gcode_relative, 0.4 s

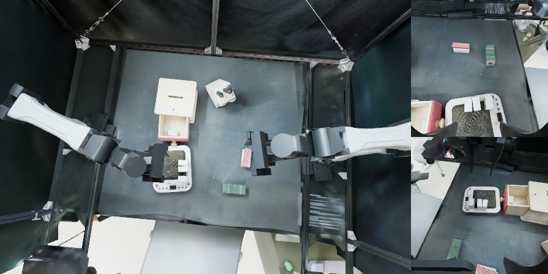R -58 -142 261, -14 75 -65, 98 18 -1, 74. L -106 129 199, -2 -74 -67, -100 1 3, 65. Camera -149 -10 1048, 18 1 -98, 9 -100 0

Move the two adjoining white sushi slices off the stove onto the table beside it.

T2 G91 G1 X3.2 Y-7.4 Z-33.5 A0.4 B-0.3 C1.9 S61.2
